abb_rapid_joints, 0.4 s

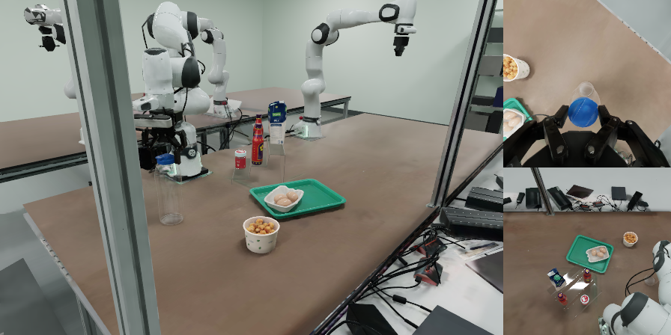R joints -35 -16 -6 -142 -2 126 14, 330 -292 227, -1 0 -100, -80 -60 0, 62. Camera 1285 -834 614, -66 66 -36, 71 71 1
MoveAbsJ [-35.4,-15.7,-6.0,-141.5,-2.1,126.0,14.2], vmax, fine, tool0;
g_MoveTo 62.4;

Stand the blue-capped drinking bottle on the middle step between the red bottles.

MoveAbsJ [-35.3,-18.3,-5.8,-140.6,-2.0,122.5,14.0], vmax, fine, tool0;
g_MoveTo 22.7;
